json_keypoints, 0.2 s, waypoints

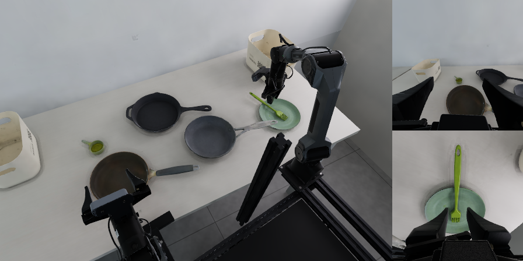R 306 -431 71, -10 -5 -99, 26 -97 2, 39. L 182 298 272, 100 -2 -6, -2 -99 -10, 99. Camera -170 255 873, 50 -31 -81, -52 -85 0
{"right": {"points": [318.8, -424.8, 190.3, 298.7, -402.4, 70.5, 313.8, -459.2, 71.8]}, "left": {"points": [62.6, 300.0, 279.7, 181.0, 238.7, 266.5, 183.7, 357.5, 278.2]}}

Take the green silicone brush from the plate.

{"right": {"points": [318.1, -426.6, 190.2, 297.3, -404.7, 70.5, 312.2, -460.8, 71.7]}}
